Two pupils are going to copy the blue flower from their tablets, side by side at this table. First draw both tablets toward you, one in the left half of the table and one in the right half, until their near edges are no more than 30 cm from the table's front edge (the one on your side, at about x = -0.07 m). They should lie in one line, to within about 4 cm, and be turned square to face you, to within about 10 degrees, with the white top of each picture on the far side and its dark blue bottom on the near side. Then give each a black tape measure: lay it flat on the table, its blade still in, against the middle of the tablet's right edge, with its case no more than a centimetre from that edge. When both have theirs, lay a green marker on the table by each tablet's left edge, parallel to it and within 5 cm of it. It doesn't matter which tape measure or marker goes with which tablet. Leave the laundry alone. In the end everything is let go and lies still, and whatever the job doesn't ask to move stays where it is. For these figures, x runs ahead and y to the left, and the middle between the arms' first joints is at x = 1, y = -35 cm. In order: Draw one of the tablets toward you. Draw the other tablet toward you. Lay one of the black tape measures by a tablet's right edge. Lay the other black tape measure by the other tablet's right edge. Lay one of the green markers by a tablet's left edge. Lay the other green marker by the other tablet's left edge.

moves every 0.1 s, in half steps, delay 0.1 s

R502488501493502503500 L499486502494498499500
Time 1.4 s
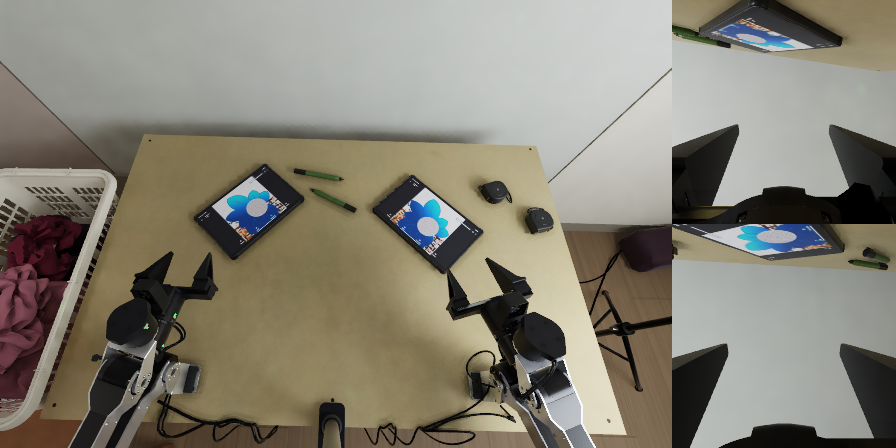C564 R567662308474521594404501474088 L420664315513524596402516509088

R503474502488504504500 L497472501490496496500
R505448510476510509500 L495444511479492492500
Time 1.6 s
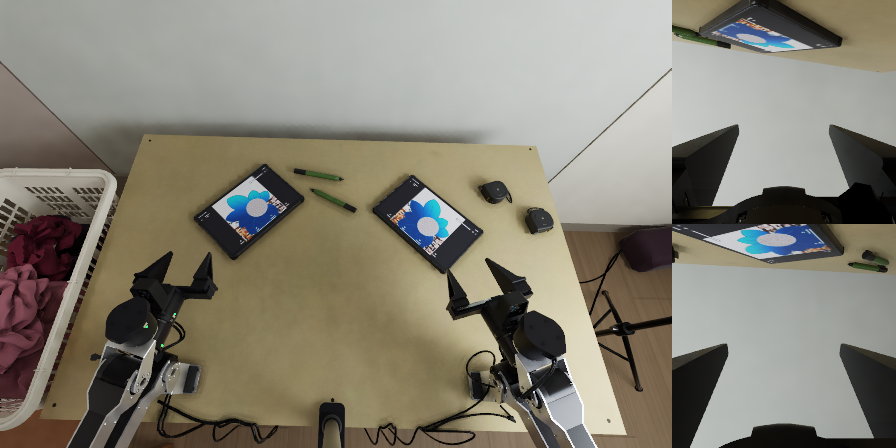C564 R567661308475525594403499474088 L420661315512525596402517508088

R506434520468514511500 L497430520470490491500
R503424542462518512500 L502418543466484491500
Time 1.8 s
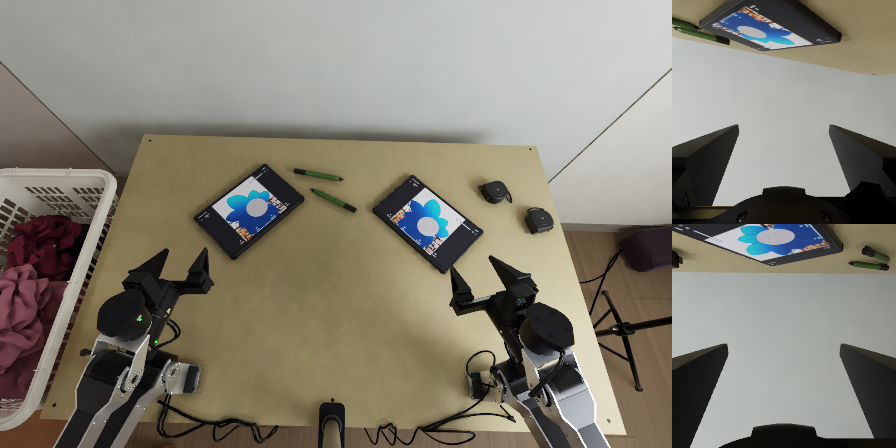C564 R567654309477533592403492479088 L419654316510533594402521503088

R499426558457522513500 L507424561460482492500
R496438580455524512500 L514438584458484493500
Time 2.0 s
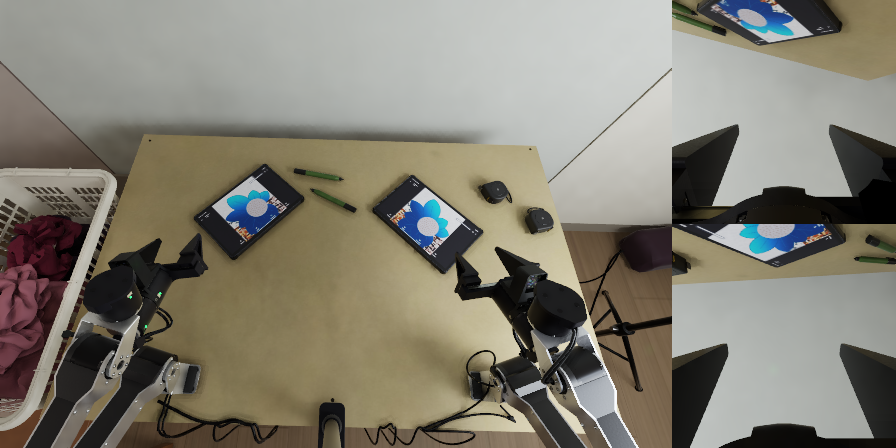C564 R567647313482544588402485488088 L419646320506542591403525494088

R492448594456524510500 L518448600458482493500
R491472610455526508500 L522468621458478493500
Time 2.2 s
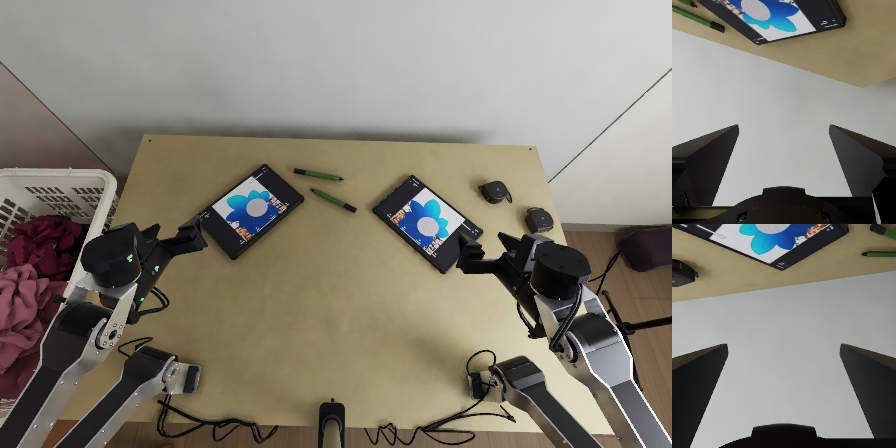C564 R567641321487556582402479498088 L421640327504552586405528487088

R490488619455528508500 L525484635456476494500
R490514627457528509500 L526512648455474496500
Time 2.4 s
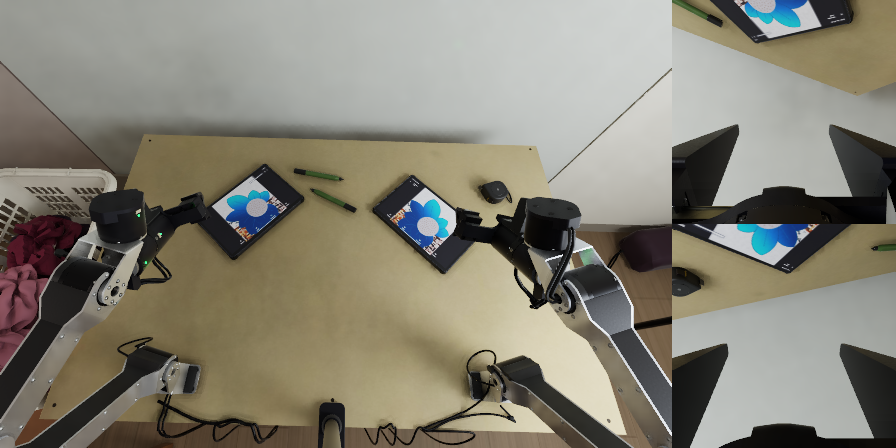C564 R566639331492566574403477511088 L423637337500560580407528478088

R491530633458530507500 L529534659454472498500
R495560633457532504500 L529568666454470498500
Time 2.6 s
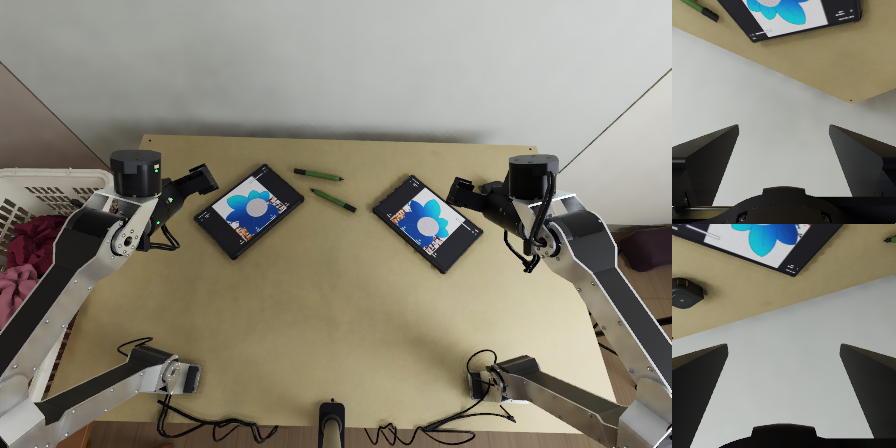C564 R565640343497575566406476523088 L425637347495568573409527469088

R497578634458532503500 L529592670453468499500
R501604625458532503500 L526626664455468501500
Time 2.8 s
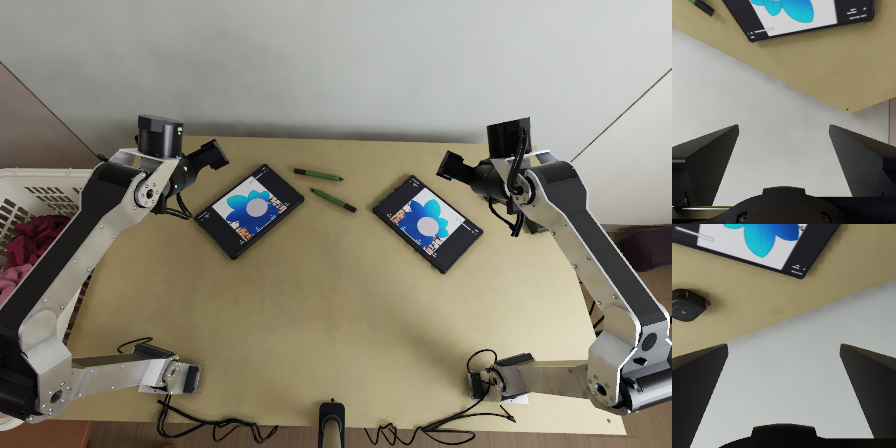C564 R564645355502583555410478537088 L427640359491575565412525459088

R505622618461532502500 L524652660454466502500
R510638598462532500500 L518680643456466503500
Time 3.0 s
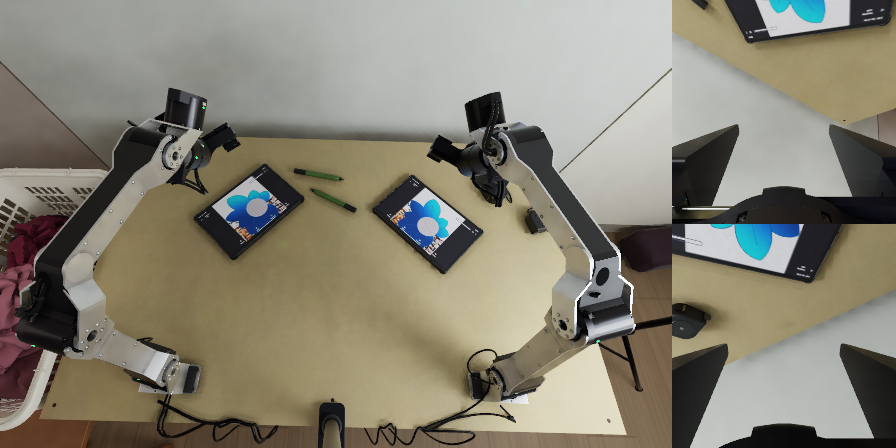C564 R564655365507589544415482549088 L429647370487581557416521450088

R514650584463532499500 L514700630456466506500
R518650563467530496500 L507710603460468508500
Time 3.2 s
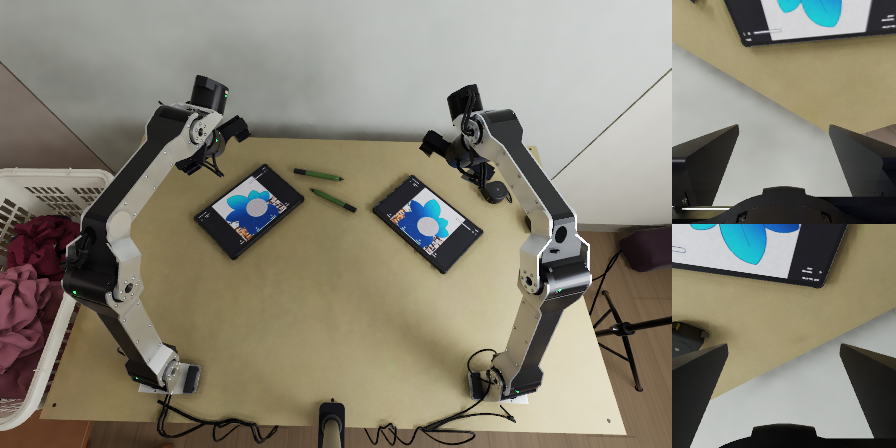C564 R565667373511594533421488560088 L430658379482586548420516442088

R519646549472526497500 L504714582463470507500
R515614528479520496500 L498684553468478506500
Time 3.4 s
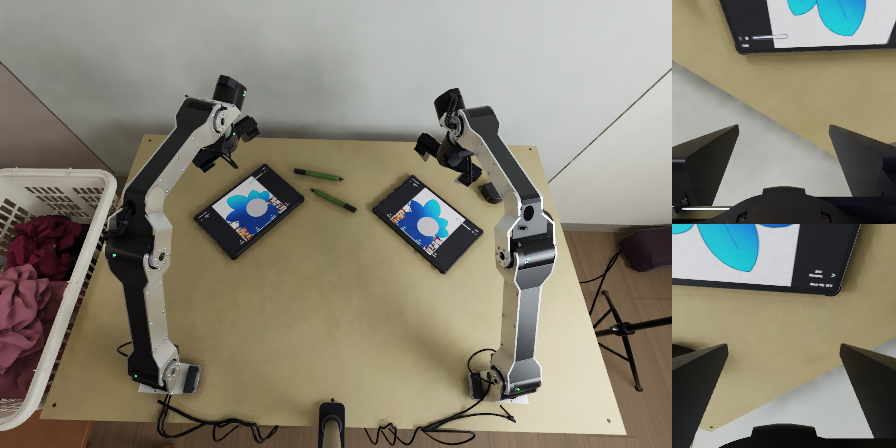C564 R567680378514596523426495567088 L431671386477589539426510434088

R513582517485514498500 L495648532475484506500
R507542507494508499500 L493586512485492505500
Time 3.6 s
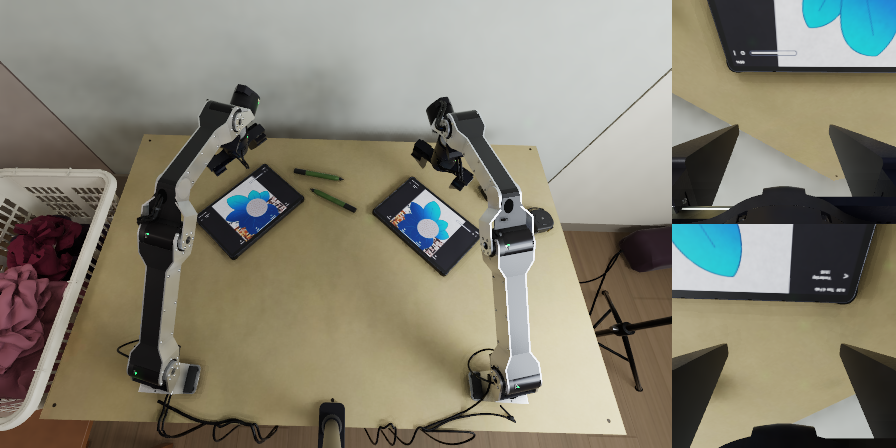C564 R568689379517597516430500571088 L431686390474592529429503429088

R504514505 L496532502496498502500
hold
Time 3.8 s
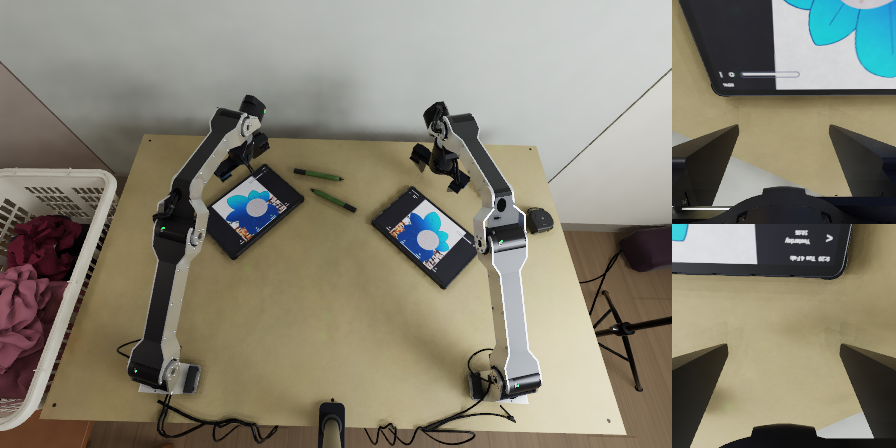C564 R568691380517597515430501572088 L431690390473592527430500429088

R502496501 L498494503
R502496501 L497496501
